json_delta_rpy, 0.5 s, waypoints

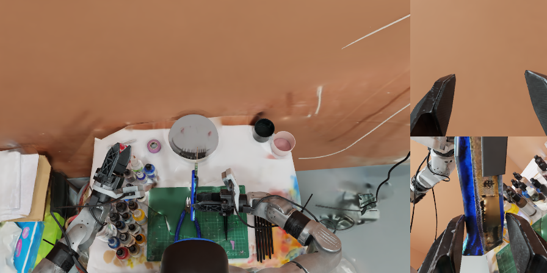R 227 11 181, 6 100 1, 65 -3 -76, 35. L 326 181 320, 85 -41 33, 31 -12 -94, 61. Camera 14 -6 1121, 39 -1 -92, -2 -100 0

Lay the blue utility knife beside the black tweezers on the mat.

{"right": {"position": {"x": -14.2, "y": 0.1, "z": 5.5}, "rotation": {"roll": 9.8, "pitch": 3.4, "yaw": -2.4}, "grip": 0.00}, "left": {"position": {"x": -9.2, "y": -32.2, "z": 1.5}, "rotation": {"roll": 8.8, "pitch": -3.0, "yaw": -10.2}, "grip": 0.71}}
